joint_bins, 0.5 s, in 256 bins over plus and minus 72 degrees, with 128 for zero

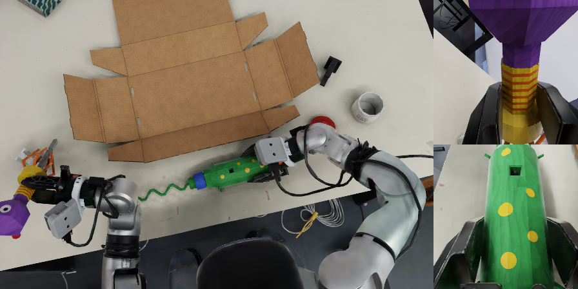R joints -61 -60 85 17 53 -19 50, 260 -76 30, -2 83 -56, 100 3 0, 50. L joints -28 26 -12 4 -31 -47 87, 292 337 152, 33 94 -3, 54 -16 83, 26. Camera 76 37 933, 27 -6 -96, -23 -97 0

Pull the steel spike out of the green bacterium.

128 128 128 128 128 128 128 26 91 99 198 134 142 156 133 1
